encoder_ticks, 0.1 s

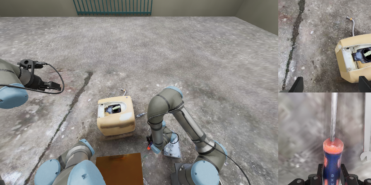R joints -48 -153 -134 12 112 74, 276 -184 27, -30 19 -93, -53 -85 0, 30. L joints -45 -54 -111 -86 71 40, 375 447 706, 46 -2 -89, 2 -100 4, 87. Camera -57 -34 1191, 66 -2 -75, 0 -100 3
1506,305,525,2183,3320,2886,30,1533,1430,786,1073,2860,2503,87

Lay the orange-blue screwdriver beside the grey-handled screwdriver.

1506,336,510,2167,3319,2885,0,1533,1430,786,1073,2860,2503,88
